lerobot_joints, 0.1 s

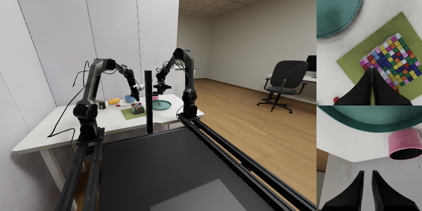R joints 24 99 -48 -77 39 -62, 387 -283 128, 60 -38 -70, 54 84 0, 12. L joints -37 126 -95 -16 63 86, 311 -21 99, -10 -24 -97, -88 47 -3, 0. Camera -613 165 442, 85 -34 -39, -37 -93 0
{"right_j1.pos": 24.0, "right_j2.pos": 99.2, "right_j3.pos": -47.9, "right_j4.pos": -76.8, "right_j5.pos": 39.2, "right_j6.pos": -62.1, "right_grip.pos": 12, "left_j1.pos": -37.3, "left_j2.pos": 125.8, "left_j3.pos": -95.5, "left_j4.pos": -16.2, "left_j5.pos": 62.5, "left_j6.pos": 86.4, "left_grip.pos": 0}

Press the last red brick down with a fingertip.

{"right_j1.pos": 24.0, "right_j2.pos": 99.2, "right_j3.pos": -47.9, "right_j4.pos": -76.8, "right_j5.pos": 39.2, "right_j6.pos": -62.2, "right_grip.pos": 11, "left_j1.pos": -37.8, "left_j2.pos": 126.0, "left_j3.pos": -95.4, "left_j4.pos": -15.7, "left_j5.pos": 62.5, "left_j6.pos": 85.9, "left_grip.pos": 0}
